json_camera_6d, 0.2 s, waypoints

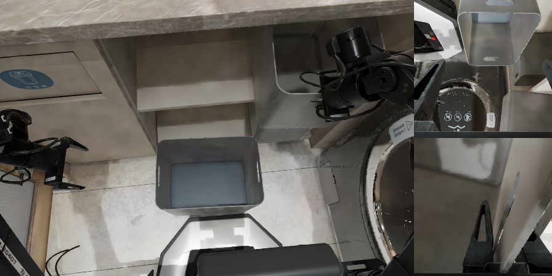R 262 -86 636, -3 2 100, 13 99 -1, 20. L -329 79 712, 47 30 83, -6 -93 37, 100. Camera 1183, 0 -37 -93
{"right": {"position": [0.262, -0.086, 0.636], "rotation": [0.991, -0.129, 0.034, 0.129, 0.992, -0.013], "gripper": 0.020}, "left": {"position": [-0.329, 0.079, 0.712], "rotation": [-0.881, 0.228, 0.414, -0.065, -0.926, 0.373], "gripper": 0.100}}

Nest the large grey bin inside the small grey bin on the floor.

{"right": {"position": [0.240, -0.076, 0.617], "rotation": [0.972, -0.222, 0.082, 0.231, 0.966, -0.115], "gripper": 0.005}, "left": {"position": [-0.339, 0.076, 0.709], "rotation": [-0.888, 0.237, 0.395, -0.084, -0.926, 0.369], "gripper": 0.101}}
